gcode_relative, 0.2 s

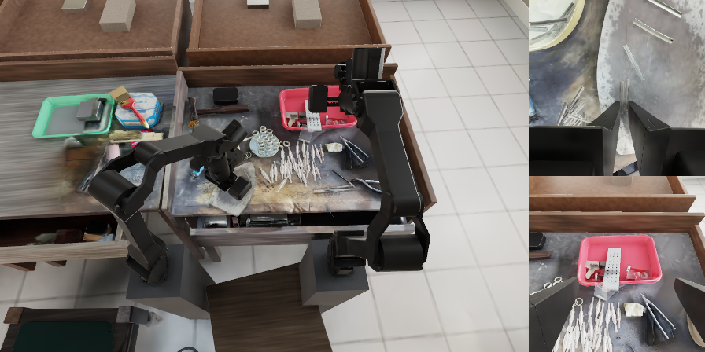R 357 -252 272, 75 -1 -66, -1 -100 0, 86. L 239 74 24, 2 0 -100, -62 -79 -1, 7. Camera -183 -35 836, 49 -2 -87, -4 -100 0

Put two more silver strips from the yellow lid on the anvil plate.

T2 G91 G1 X-0.2 Y0.6 Z0.2 A0.0 B0.0 C0.0 S20.2
